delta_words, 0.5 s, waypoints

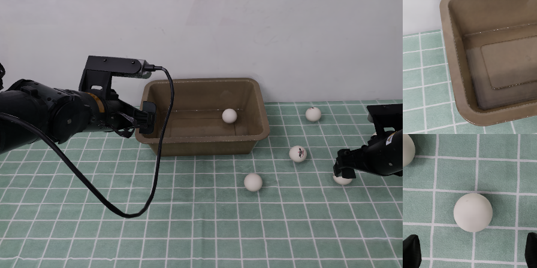R 303 469 346, -2 92 40, 100 0 5, 73. L -151 368 407, 16 68 71, 98 -2 -20, 96. Camera 557, -2 72 69, 100 3 0

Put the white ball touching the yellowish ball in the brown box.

R down 4 away 3 tipnear 1 close 6 L left 85 up 3 near 62 tipnear 2 ccw 5 tipleft 1 open 4
